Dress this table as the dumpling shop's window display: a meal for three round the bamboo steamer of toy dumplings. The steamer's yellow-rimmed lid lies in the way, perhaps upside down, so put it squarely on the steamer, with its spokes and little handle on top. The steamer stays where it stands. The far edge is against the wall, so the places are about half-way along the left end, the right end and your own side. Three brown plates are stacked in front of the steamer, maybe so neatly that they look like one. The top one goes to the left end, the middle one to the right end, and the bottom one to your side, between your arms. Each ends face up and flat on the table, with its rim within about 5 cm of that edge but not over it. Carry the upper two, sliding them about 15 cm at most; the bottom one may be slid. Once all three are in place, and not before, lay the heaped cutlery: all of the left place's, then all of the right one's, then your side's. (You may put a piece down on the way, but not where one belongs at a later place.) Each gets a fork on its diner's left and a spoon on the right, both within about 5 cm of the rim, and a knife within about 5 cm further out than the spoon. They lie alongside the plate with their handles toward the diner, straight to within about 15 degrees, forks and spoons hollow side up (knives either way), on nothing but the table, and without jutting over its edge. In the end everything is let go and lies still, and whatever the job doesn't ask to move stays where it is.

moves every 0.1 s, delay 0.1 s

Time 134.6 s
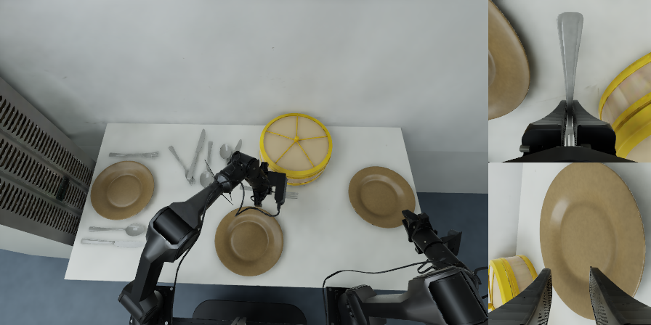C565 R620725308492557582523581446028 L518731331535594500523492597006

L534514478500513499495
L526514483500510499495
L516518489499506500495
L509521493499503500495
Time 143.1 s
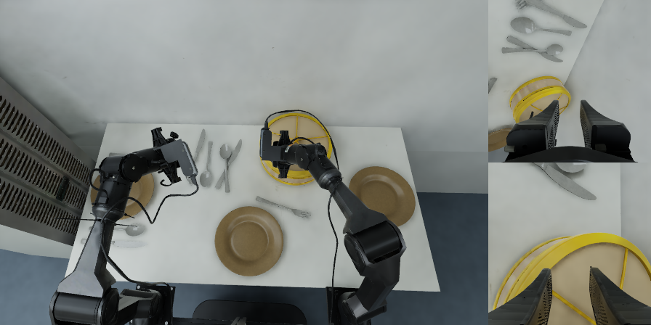C565 R513710361465582545496451587028 L452675344535573559468450581025

R465505514511482485500
R464506513511483485500
R464507512512483485500
R464508511512483486500
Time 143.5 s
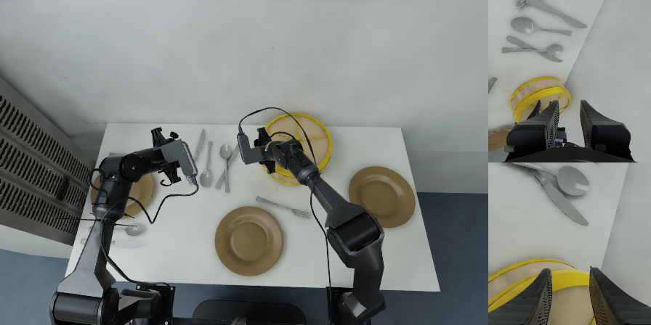C565 R500712365469582548470444577028 L452675344535573559468451581025

R464508511512483486500
R464509510512483486500
R463510509512483485500
R464511507513484485500
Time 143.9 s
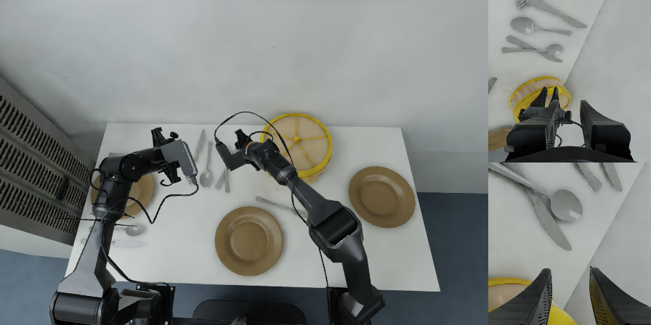C565 R487715368471581552446442561028 L452675344535573559468451581025

R464513506513484485500
R464514504513484485500
R463514503513483485500
R464516501513483485500
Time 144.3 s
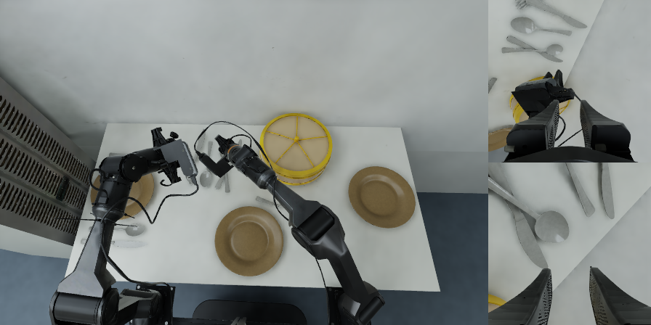C565 R474720368474578557427446541028 L452675344535573559468451581025

R465517500512484486500
R477512501509489490500
R481511500508491491500
R484510501508492492500
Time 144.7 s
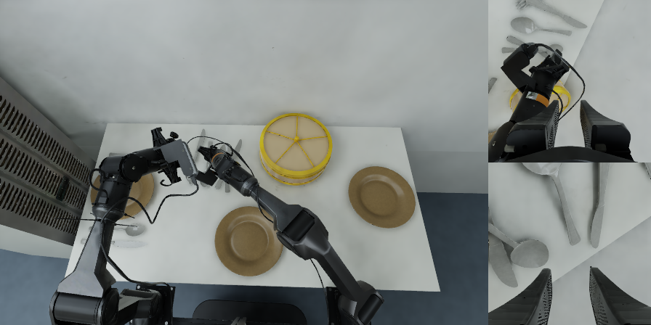C565 R464726367475576560415453524028 L452675344535573559468451581025

R483510501508492492500
R486509500506493494500
R488508499505495495500
R491507500504496496500
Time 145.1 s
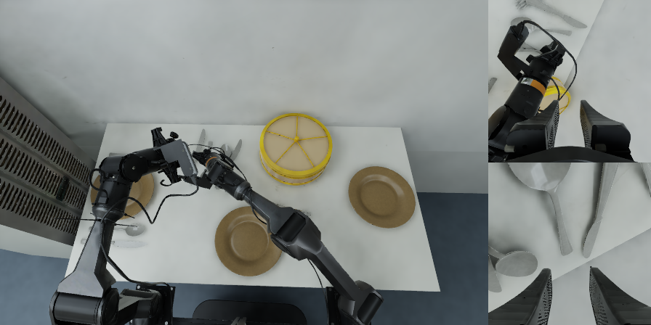C565 R459729366475574563410458514028 L452675344535573559468451581025

R493506501504497497500
R494506501503497497500
R494506501503497497500
R493505501504496497500
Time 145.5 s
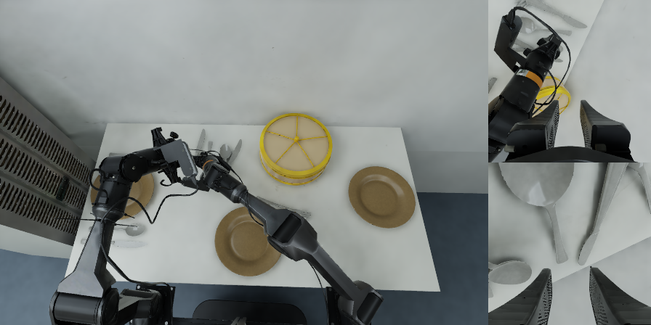C565 R457732366476573564409461510028 L452675344535573559468451581025

R494505500503497497500
R495502501503498498500
R497500502
R498499502
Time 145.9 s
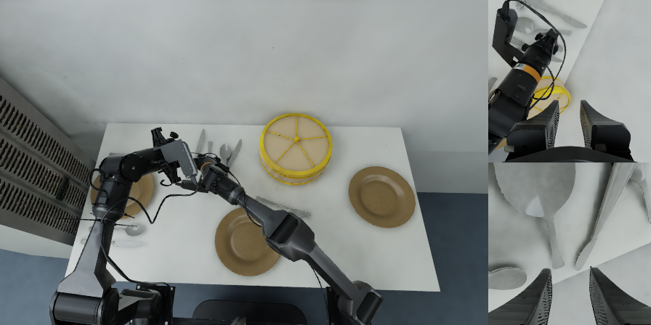C565 R455733365476573564407463507028 L452675344535573559468451581025

R499499502
R500499502
hold
hold
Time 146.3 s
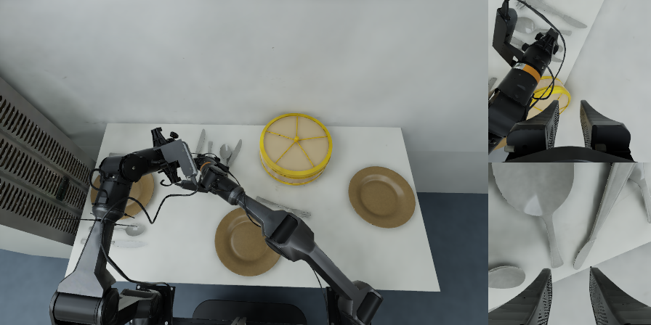C565 R455733365476572565407464506028 L452675344535573559468451581025

R498508501
R497515501
R496518500501499500500
R497513500
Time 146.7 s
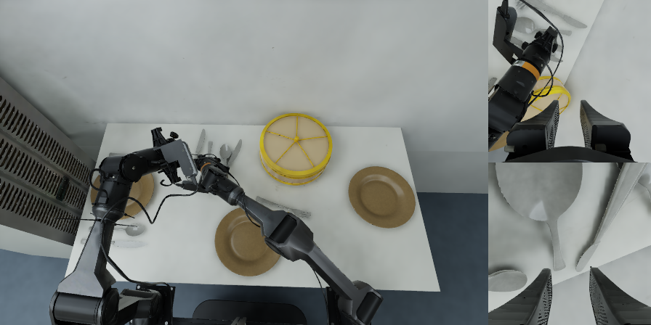C565 R455736366477572565407465506028 L452675344535573559468451581025

R497510500
R498509499
R498511499
R498512499
